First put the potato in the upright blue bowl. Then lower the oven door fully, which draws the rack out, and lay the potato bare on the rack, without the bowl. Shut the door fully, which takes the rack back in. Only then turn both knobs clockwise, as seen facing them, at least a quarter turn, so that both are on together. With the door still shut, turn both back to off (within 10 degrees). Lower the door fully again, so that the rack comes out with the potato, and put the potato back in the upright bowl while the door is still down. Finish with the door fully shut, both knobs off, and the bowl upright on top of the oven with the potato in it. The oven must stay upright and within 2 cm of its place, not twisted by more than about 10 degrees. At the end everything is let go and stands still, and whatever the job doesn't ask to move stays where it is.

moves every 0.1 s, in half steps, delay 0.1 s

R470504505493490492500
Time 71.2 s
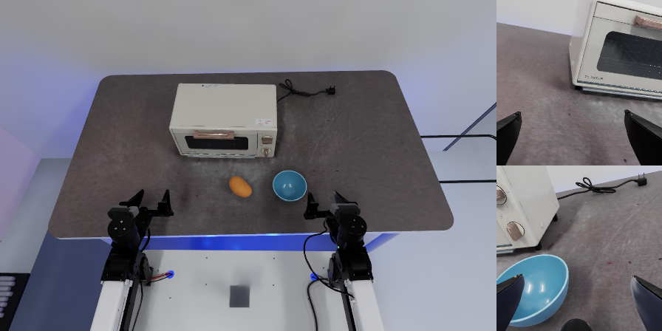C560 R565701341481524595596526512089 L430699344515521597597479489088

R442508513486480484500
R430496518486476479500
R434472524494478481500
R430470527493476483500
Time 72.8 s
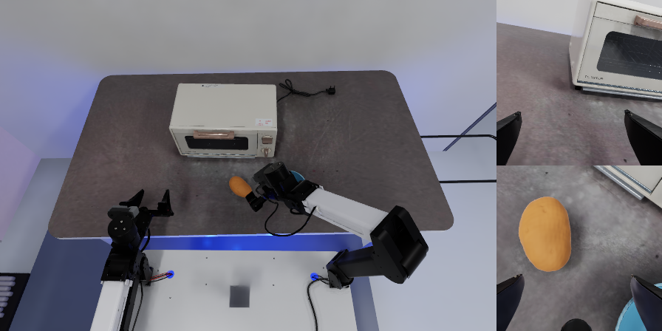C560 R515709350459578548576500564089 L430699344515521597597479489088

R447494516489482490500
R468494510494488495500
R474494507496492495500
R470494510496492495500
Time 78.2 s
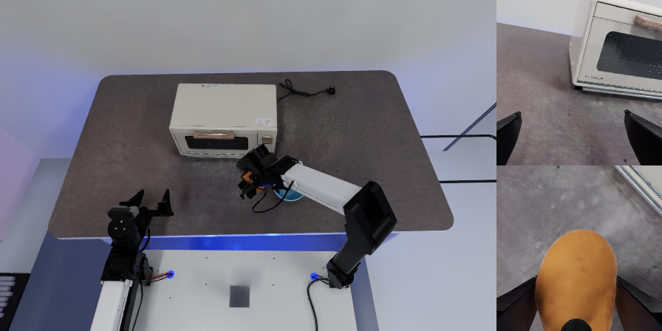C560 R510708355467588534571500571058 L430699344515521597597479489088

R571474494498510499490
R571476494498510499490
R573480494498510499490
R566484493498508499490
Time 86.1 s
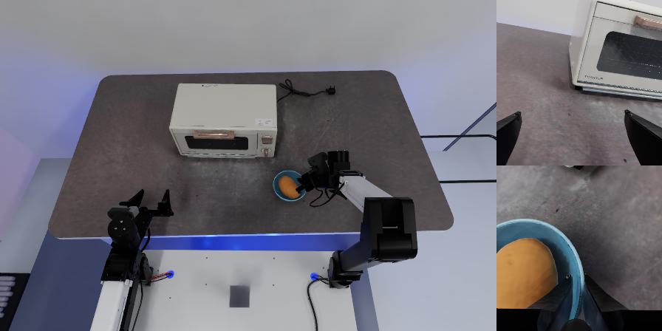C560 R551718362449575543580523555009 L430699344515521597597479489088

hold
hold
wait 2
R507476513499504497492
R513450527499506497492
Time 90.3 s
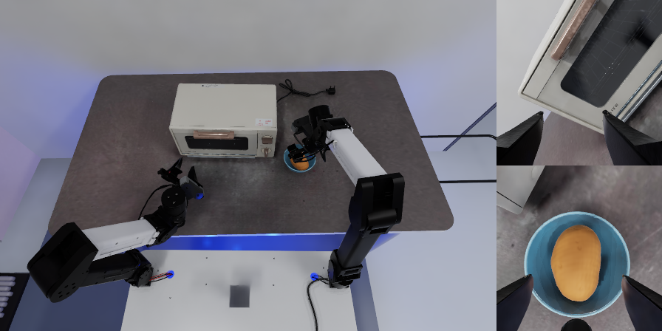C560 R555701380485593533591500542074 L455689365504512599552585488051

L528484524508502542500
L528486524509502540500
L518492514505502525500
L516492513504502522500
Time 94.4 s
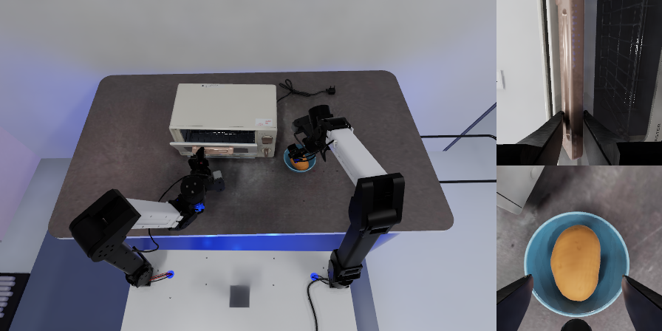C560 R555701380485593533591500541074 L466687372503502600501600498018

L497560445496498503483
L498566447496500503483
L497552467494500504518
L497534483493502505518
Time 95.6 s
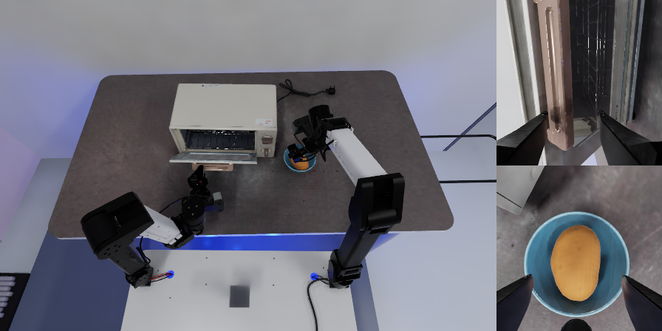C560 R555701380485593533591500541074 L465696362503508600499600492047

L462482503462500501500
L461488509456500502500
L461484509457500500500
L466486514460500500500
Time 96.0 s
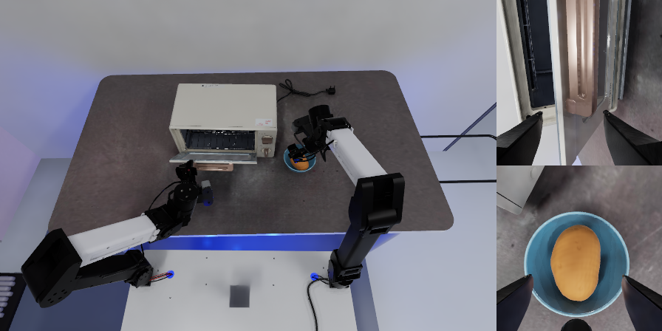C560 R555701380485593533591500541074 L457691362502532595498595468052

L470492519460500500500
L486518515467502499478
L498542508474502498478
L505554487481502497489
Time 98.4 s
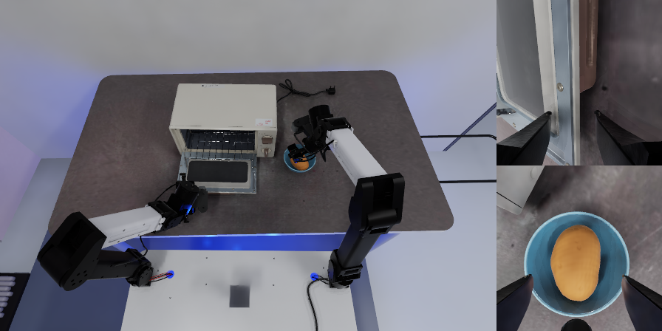C560 R555701380485593533591500541074 L451722355501570571497571430037

L506488510506500496500
L506490510
L504492506
L503494504
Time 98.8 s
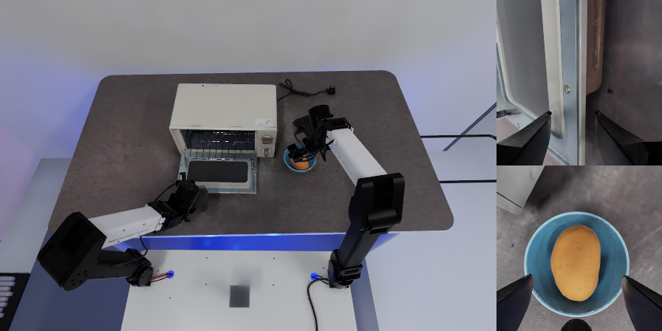C560 R555701380485593533591500541074 L452721356502569573498573431037

hold
hold
R495526509502500501500
R490548515504502502500
R489556517505502503500
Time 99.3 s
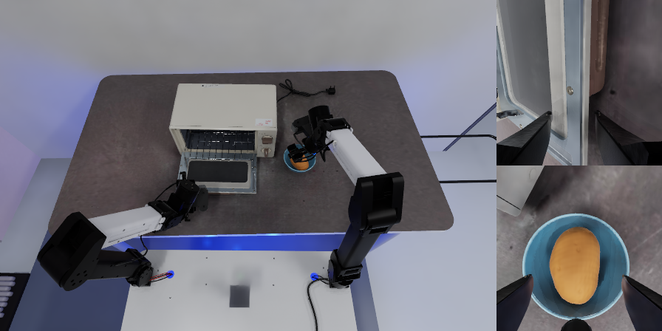C560 R554704381485593533591500541074 L452721356502568573498573432037

R492534512
R495524511
R496528507
R496532503
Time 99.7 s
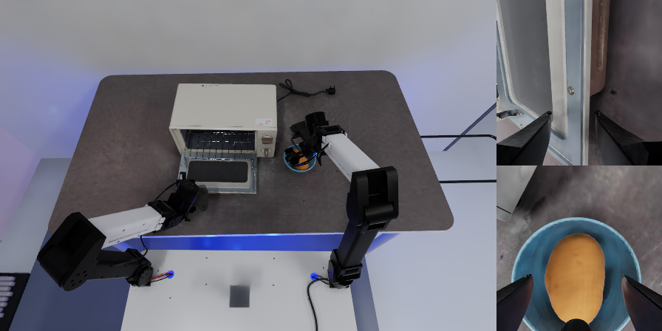C560 R553711383484592535591500541074 L452721356502568573498573432037

R497528501
R496522503
R496520503
R497514501
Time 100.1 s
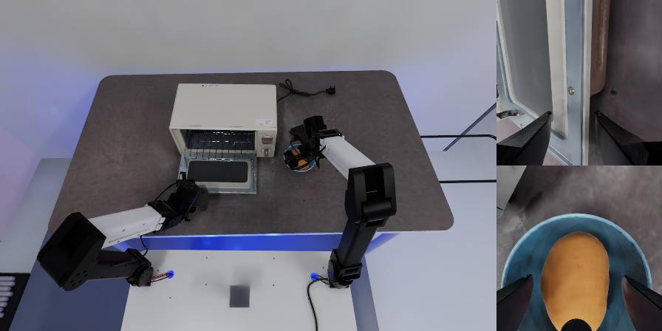C560 R553715383484592535591500541074 L452721356502568573498573432037

R500514500
R500518500
R498518499
R500512500500500500460
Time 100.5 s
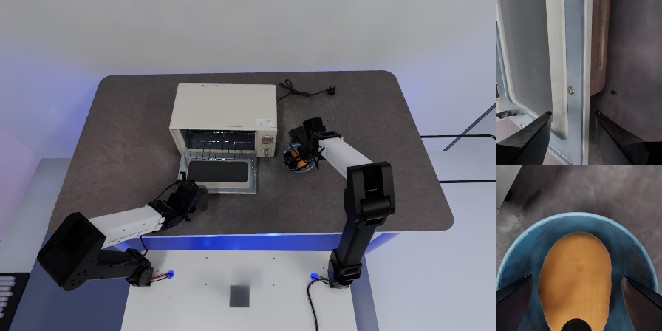C560 R553717383484592535591500541074 L452721356502568573498573432037

R499506502502500501460
R500504500500500500460
R500504500500500500460
R500504500500500500460
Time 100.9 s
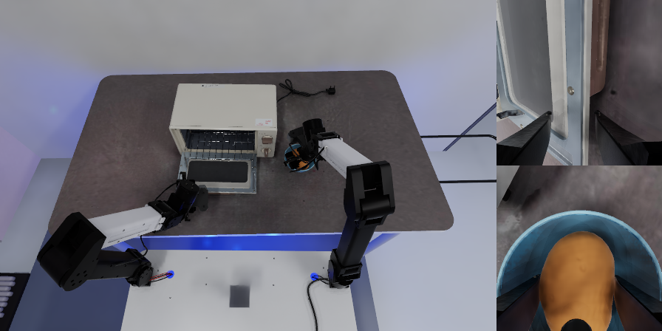C560 R553718383484592536591500541059 L452721356502568573498573432037

R500504500500500500460
hold
hold
hold
hold
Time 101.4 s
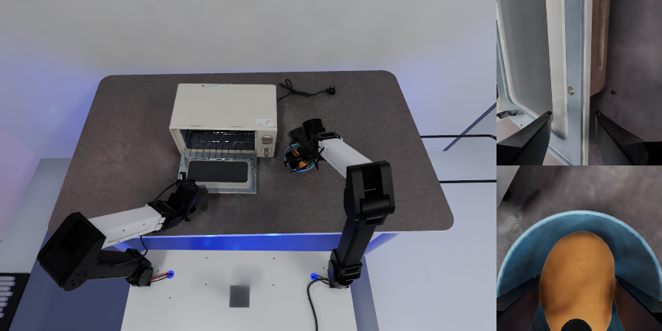C560 R553718383484592536591500541059 L452721356502568573498573432037

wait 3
R499456497
R499410497
R478400473503504499490
R456416446506508501490
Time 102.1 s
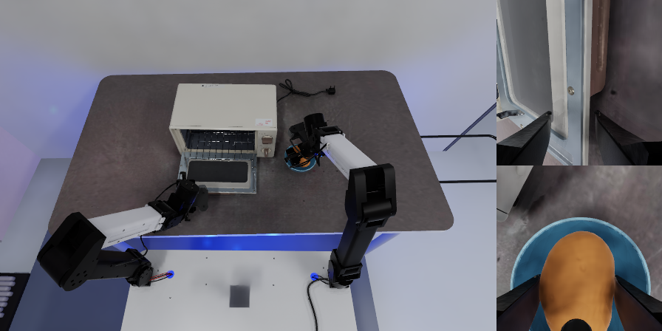C560 R552709383484592536592500540058 L452721356502568573498573432037

R442458432504510502490
R445482440504512502490
R449488451504514500490
R468486475506510501490
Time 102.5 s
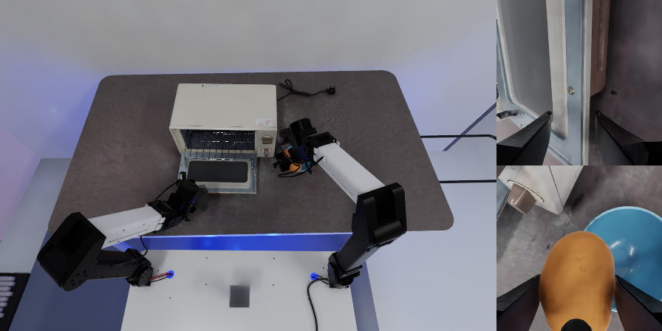C560 R541702371485591539593499537058 L452721356502568573498573432037

R463484484508510502490
R449484481508512502490
R432482474507512504490
R458482485505510503490
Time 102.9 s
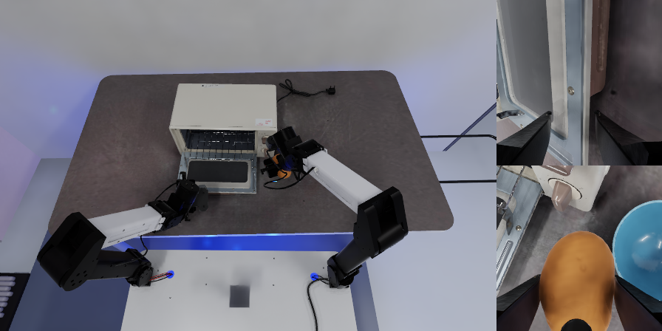C560 R532702366487590542595499532058 L452721356502568573498573432037

R460482495508512502490
R445480494509512500490
R428480488508512502490
R458482494505510503490
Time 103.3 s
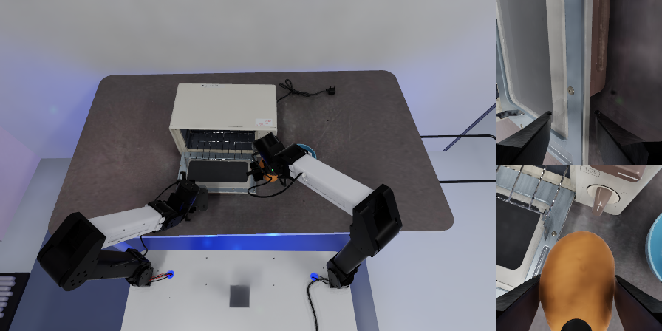C560 R519700362488588546596499527058 L452721356502568573498573432037

R462482499506510501490
R446480499507512499490
R428480497508512502490
R457484496506510501490
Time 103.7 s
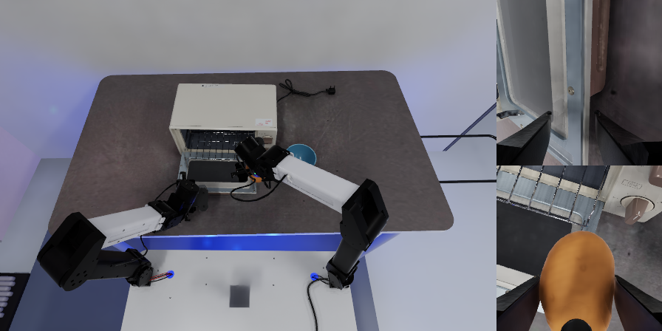C560 R509699362490587548597498523058 L452721356502568573498573432038

R463482506507512499490
R448480514507512499490
R432480515508512502490
R461484507506508501490
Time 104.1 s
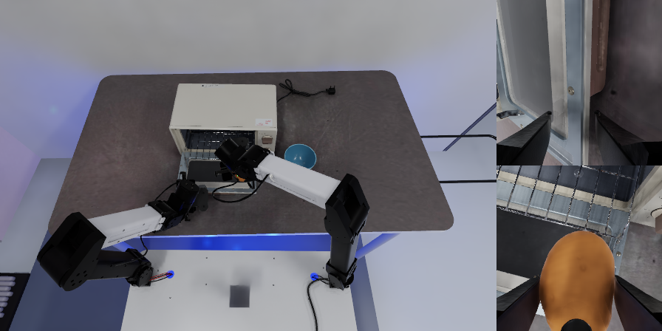C560 R498698362492585551598499518058 L452721356502568573498573432038

R471484526507510499490
R463482546507512499490
R450484553507512499490
R468492558505508498490
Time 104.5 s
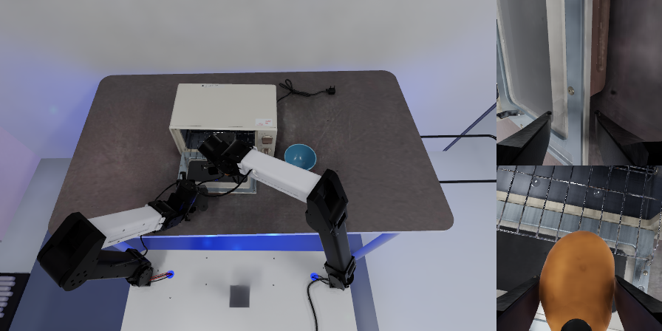C560 R487697370494584554599500512058 L452721356502568573498573432038

R487496561504506497490
R499498560504506497490
R500498549
R499496524
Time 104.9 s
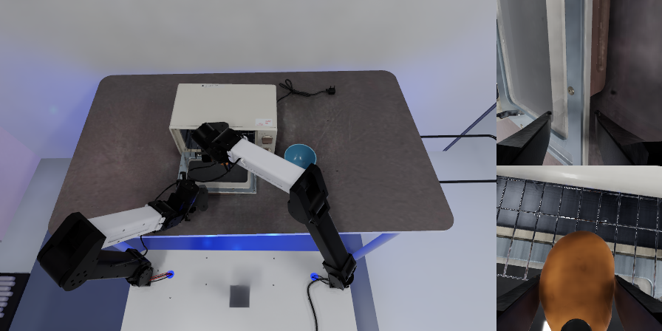C560 R484698379496583556600500508058 L452721356502568573498573432038

R503500517
R502502519
R502506521
R503504520
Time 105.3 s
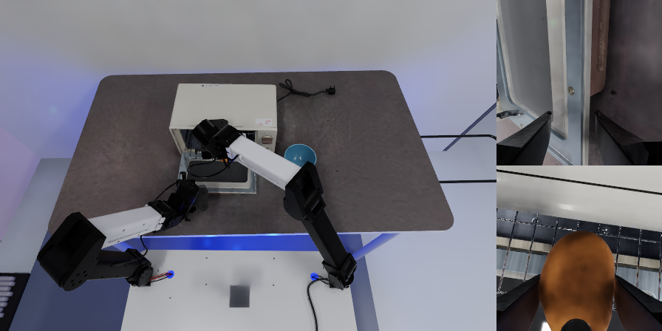C560 R484700383496583556600499508058 L452721356502568573498573432038

R503502517
R503504517
R504506518
R504510518
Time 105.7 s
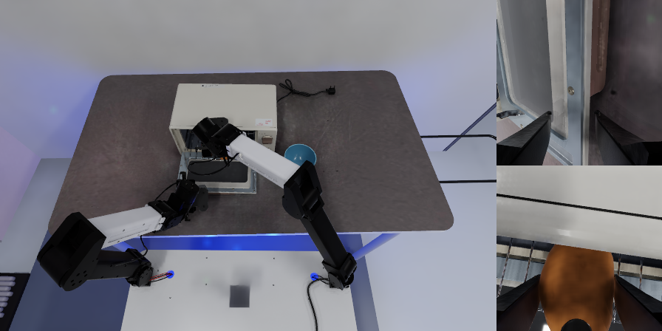C560 R484700385495583556600500509058 L452721356502568573498573432038

R504510513
R504508509501500498530
R505508507499500497530
R504508505499500497524
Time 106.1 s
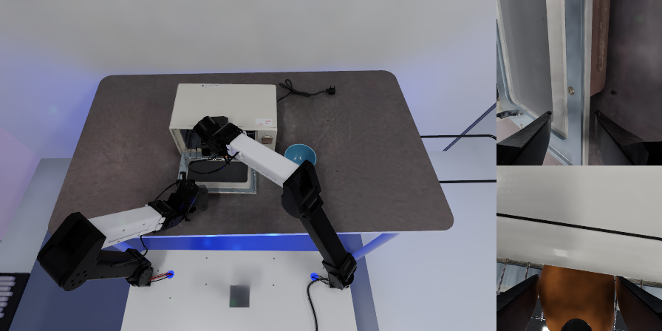C560 R484701387495582556600499509072 L452721356502568573498573432038

R504498502501500498507
R502492501
R502494501
R502494501
R502494501
R502494501
R501496498
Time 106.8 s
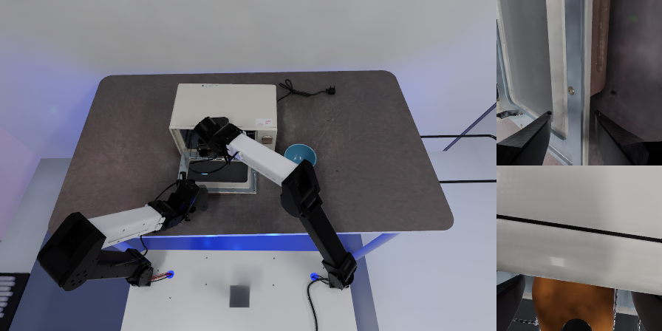C560 R484703388496583556600499508087 L452721356502568573498573432038

hold
hold
hold
hold
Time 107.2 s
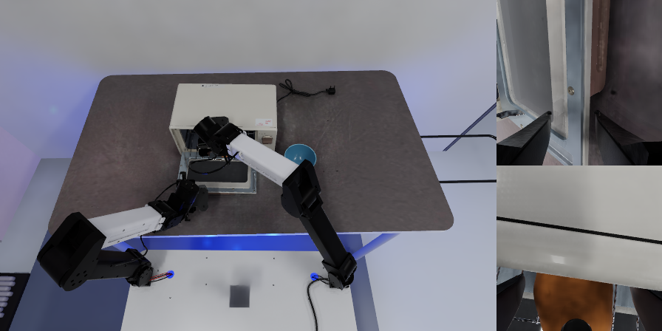C560 R484702387496582557600499508087 L452721356502568573498573432038

R501480480
R499456462
R500440451
R500458464
R528474472503500495500
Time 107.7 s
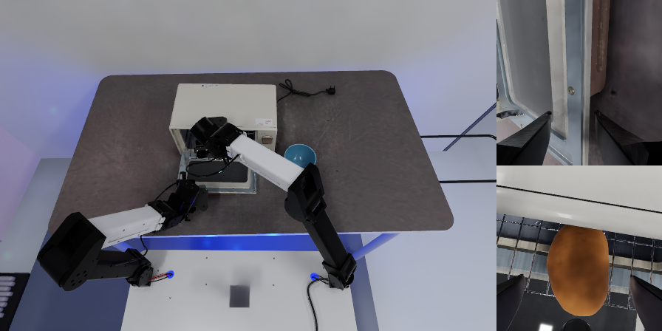C560 R484694381496582557599498510087 L452721356502568573498573432038

R555480472504498488500
R560472470506494488500
R563478478508492488500
R569490484509492487500
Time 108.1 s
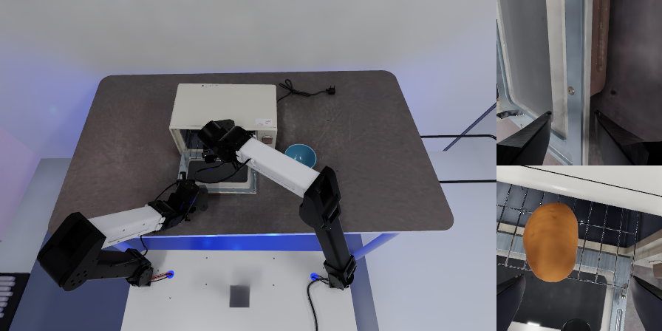C560 R494689374500581558599491512087 L452721356502568573498573432038

R573496488510492485500
R549494496507494490500
R547492495509494491500
R559496490508492488500
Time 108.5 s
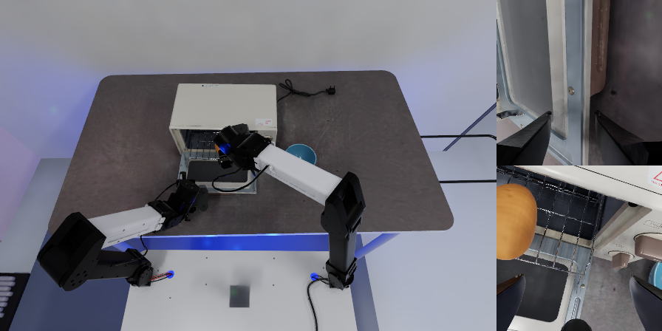C560 R506688372504578562597482516087 L452721356502568573498573432038

R572494487510490485500
R547490495509494491500
R547492492507494490500 L499488502
R558496487508492488500 L499476502
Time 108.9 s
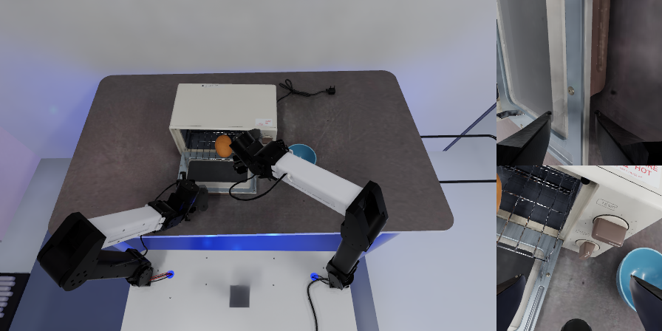C560 R518687369507575566594473520087 L452721356502568573498573432038

R574494486510492485500 L499470502
R547492495507494490500 L497480501
R546492494509490487500 L497460510502500501491
R557496489512486481500 L498438517502500501490
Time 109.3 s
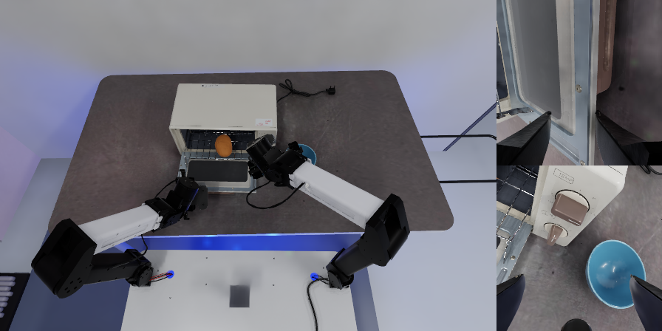C560 R529687366510571570590464523087 L453717356503569572497572431036

R554494492511490483500 L497438519504498500494
R524492501512488481460 L497430532507496499492
R504498506515484476460 L498422544507496499493
R497498505513486480472 L498428544508496497495
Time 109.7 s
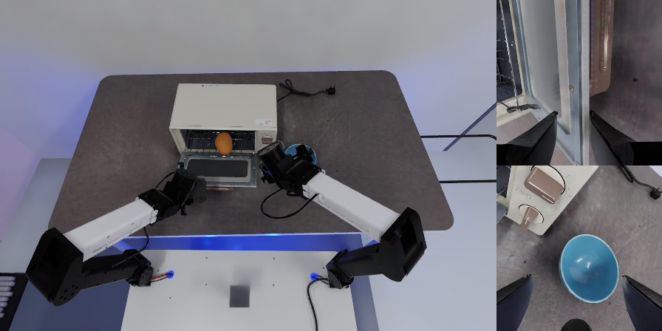C560 R538686365514565575583451527064 L453708357503572569496569428026

R491496509513486480490 L498434548504496497500
R486496511516484477500 L498444548495498502500
R487498507514488480500 L498460535495500502500
R484498510514488478500 L499468538490500502500
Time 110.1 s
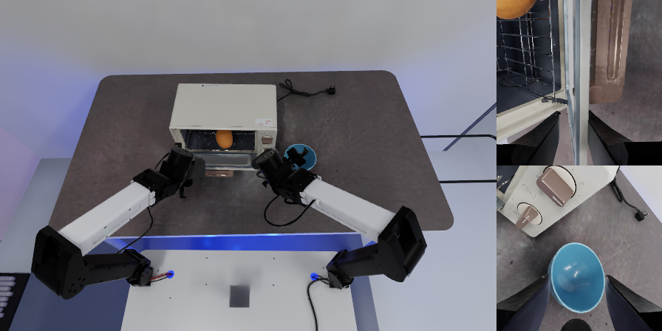C560 R536687366516556581571436530046 L453695366502571570498570429023

R478498511516484472500 L497470546481500502500
R473500513519480467500 L498470553481500502500
R473498513521480468500 L499474551484500501500
R472496515521480468500 L498478544486500502500
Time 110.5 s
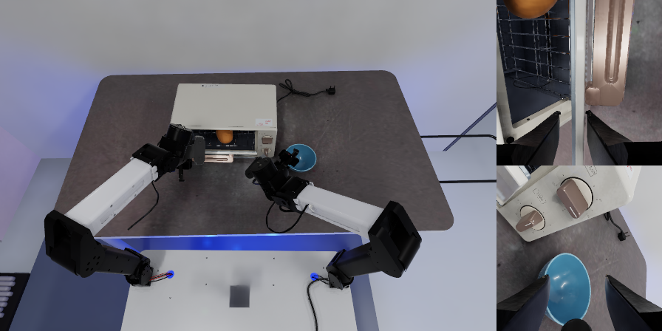C560 R533688367517545588554421530046 L453688376502577564499564423023

R472496515521480468500 L498480539488500501500
R472494515521480468500 L499474506499502502500
R470494514521478468500 L502468479511502501500
R471494512521478468500 L510480471524500501500
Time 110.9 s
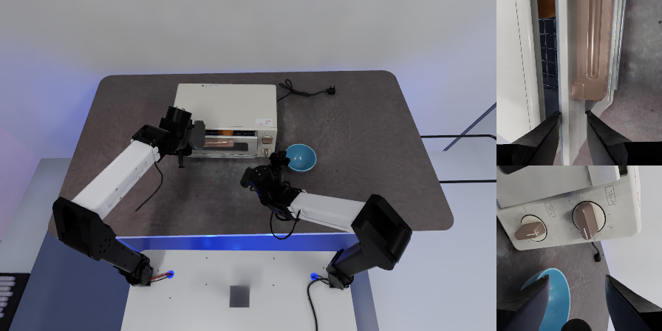C560 R528689369514531594530408525046 L453682381502578563498563422023

R471494512521478468500 L514494485536498500500
R469492513521478468500 L518504496541498499528
R467492512521478468500 L520500501544498498528
R477492506514484480500 L521496502545498496515
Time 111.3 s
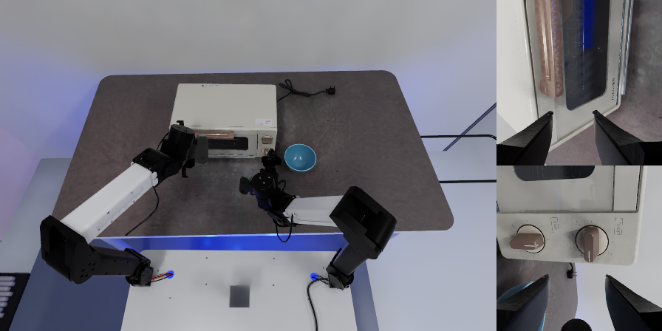C560 R524689372507517598506402517046 L457682377503563577497577437042

R487490503508490493500 L521494502546498499500
R493492501504494502500 L520494501546496499500
R493498501 L521492499547496497500
R496498500 L511488501531498496500
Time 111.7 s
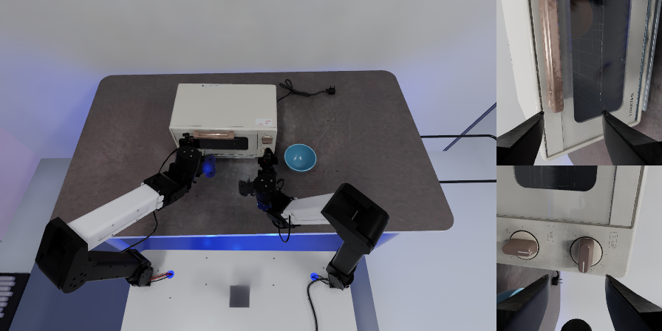C560 R522688372504513599498401513046 L462683376503537593497593463050

R496498500 L508488502529498497500
L509496500528498498500
L511502497527498500500
L510496498528496498500
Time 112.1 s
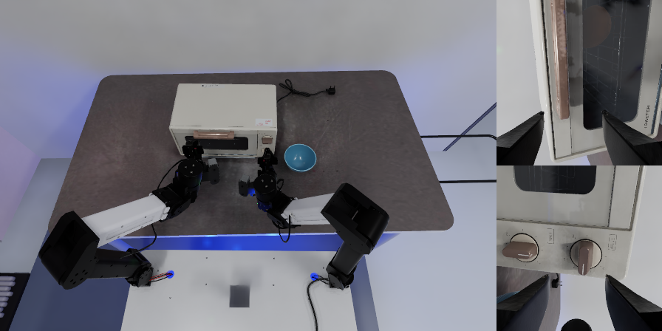C560 R521688372502512599499401512046 L464682376504521598498598479050

L510496498528496498500
L509496496528498498500
L506494496521498498500
L501492498513498497500
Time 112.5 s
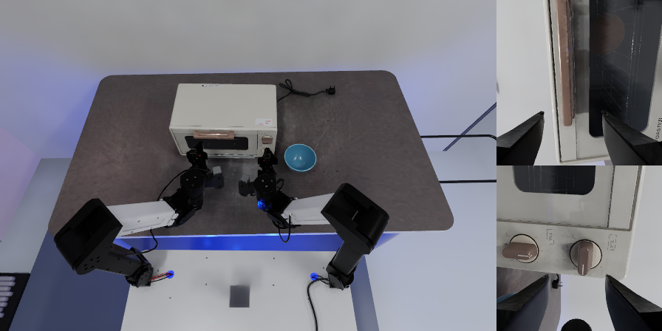C560 R521688372502512599499401512046 L467683375504507600499600493050

L496496500
L496502500
L496506500
L496506500
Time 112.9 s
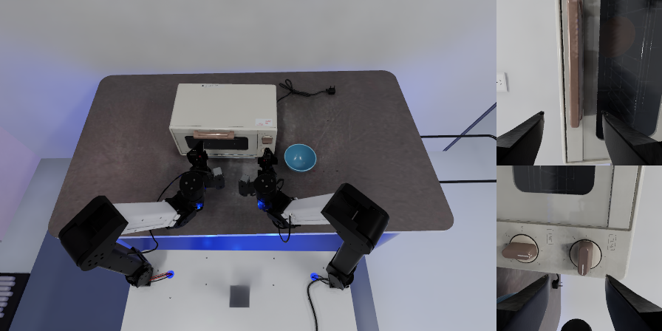C560 R521688372502512599499401512046 L467681375504503600500600497050

L496504500
hold
hold
hold
R502498530500500500484
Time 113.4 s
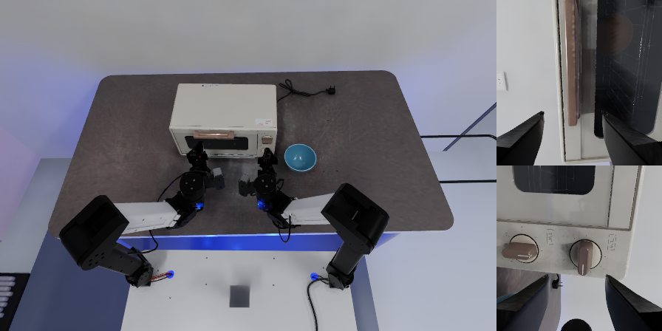C560 R521688372502512599499401512046 L467682375504503600500600497050

R503496560500500500484
R500496547499500497492
R495502531
R494506533
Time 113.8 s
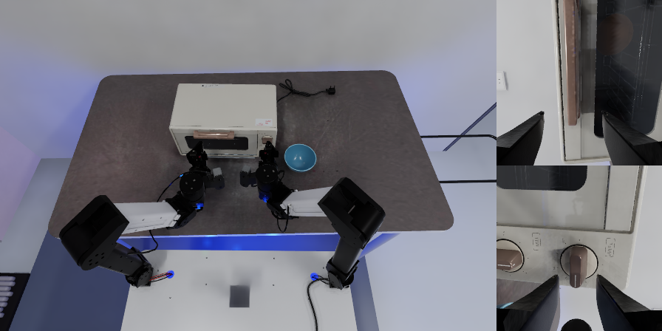C560 R522687380503512599501401512031 L467682375504503600500600497050

R499506529
R497504519
R495504509499500497477
R497504505499500497477
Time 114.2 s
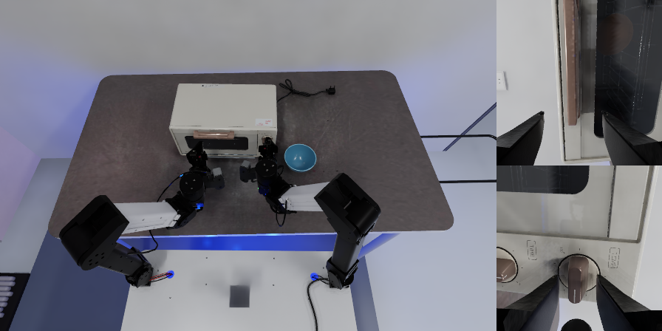C560 R522688384503512599500401512020 L466682375504503600500600497050

R499502502499500497488
R499502502499500497493
R499502502499500497493
R499502502499500497492
R499502502500504543490
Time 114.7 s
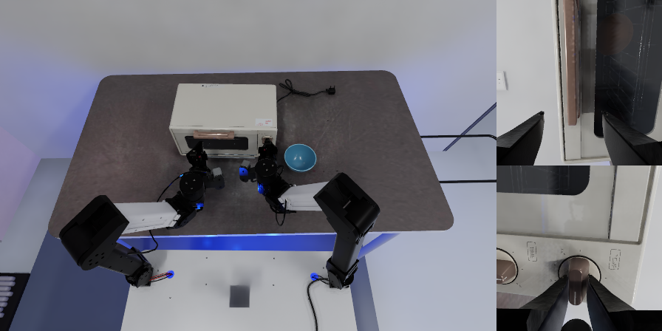C560 R522688384503512599500401512016 L466682375504503600500600497050

R499502502503510591490
R499502502503514621490
R499502502503514630490
R499502502502514632490
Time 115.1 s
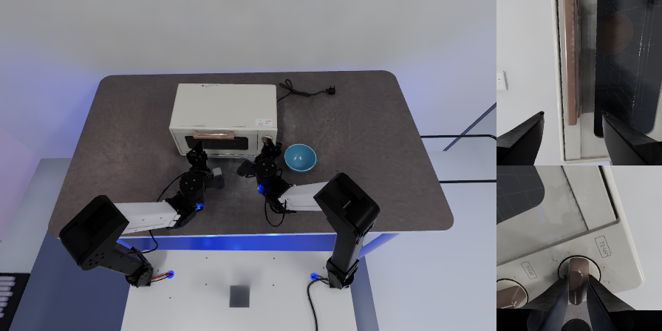C560 R523689384503512599559420507016 L466682375504503600500600497050

R499500502504514632490
R499500502504514632490
R501500503504514632490
R501498503504512615490
